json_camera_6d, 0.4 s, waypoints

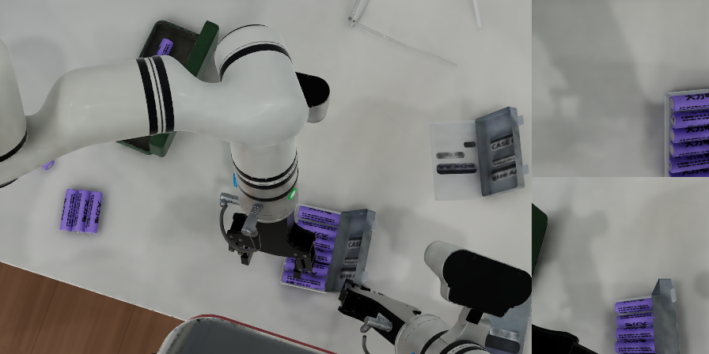R 98 125 955, -36 -23 91, 86 30 41, 9. L 7 89 962, 3 51 86, 95 24 -18, 53. Camera 1017, 0 -23 -97
{"right": {"position": [0.098, 0.125, 0.955], "rotation": [0.361, -0.928, -0.089, 0.862, 0.296, 0.411], "gripper": 0.009}, "left": {"position": [0.007, 0.089, 0.962], "rotation": [0.295, -0.825, 0.483, 0.955, 0.236, -0.180], "gripper": 0.053}}

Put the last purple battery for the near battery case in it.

{"right": {"position": [0.098, 0.125, 0.955], "rotation": [0.361, -0.928, -0.089, 0.862, 0.296, 0.411], "gripper": 0.003}, "left": {"position": [-0.084, 0.065, 0.962], "rotation": [0.656, -0.673, 0.342, 0.755, 0.597, -0.272], "gripper": 0.059}}
